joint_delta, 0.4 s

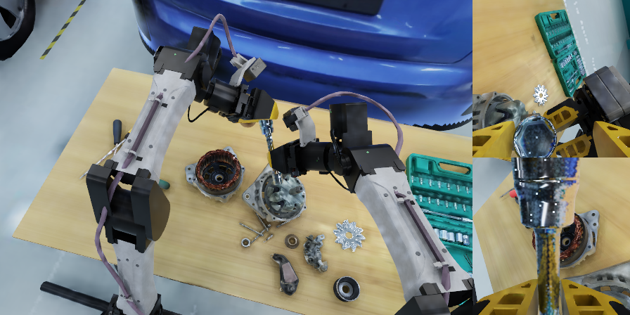R joints 21 107 91 -39 -43 -6, 390 44 221, 15 80 -59, 72 -50 -49, 13. L joints -1 121 124 -74 60 5, 446 80 282, 15 -87 -48, -35 -50 79, 56. Camera 47 37 824, 46 12 -88, 26 -97 0

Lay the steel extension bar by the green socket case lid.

R482488507468497480487 L553537598351499593499
